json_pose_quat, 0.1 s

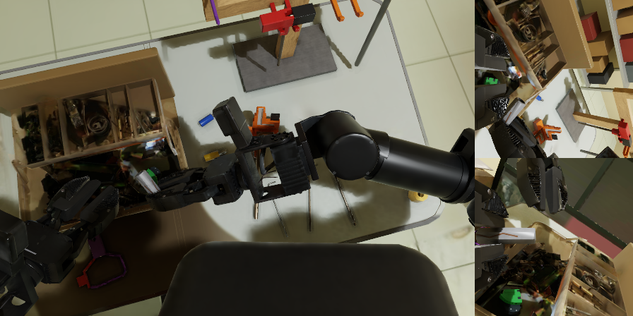R 275 145 134, 8 93 -36, 57 -34 -75, 21. L 294 229 180, 65 -48 -59, -58 -81 2, 18. Camera 156 24 780, 23 -5 -97, -23 -97 0
{"right": {"position": [0.275, 0.145, 0.134], "rotation": [0.528, -0.794, -0.226, -0.198], "gripper": 0.021}, "left": {"position": [0.294, 0.229, 0.180], "rotation": [0.145, 0.850, -0.269, 0.428], "gripper": 0.018}}

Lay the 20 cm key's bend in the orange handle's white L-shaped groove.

{"right": {"position": [0.280, 0.155, 0.131], "rotation": [0.514, -0.799, -0.241, -0.197], "gripper": 0.000}, "left": {"position": [0.285, 0.241, 0.174], "rotation": [0.147, 0.848, -0.269, 0.433]}}
